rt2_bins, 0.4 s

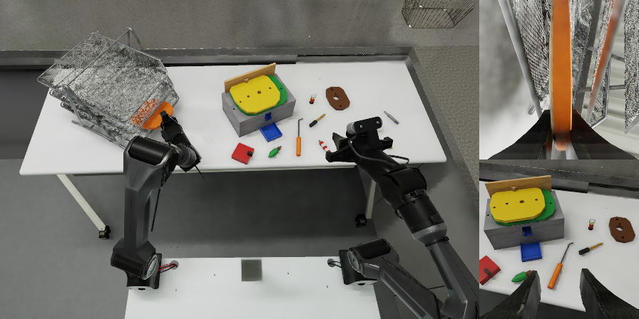R 261 -228 285, 85 20 -48, 23 -97 1, 32. L 477 275 82, 87 44 -21, 13 21 97, 12. Camera -141 47 895, 49 -2 -87, -3 -100 1

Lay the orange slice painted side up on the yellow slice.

0 128 128 128 128 128 128 172 127 127 137 128 128 128 251
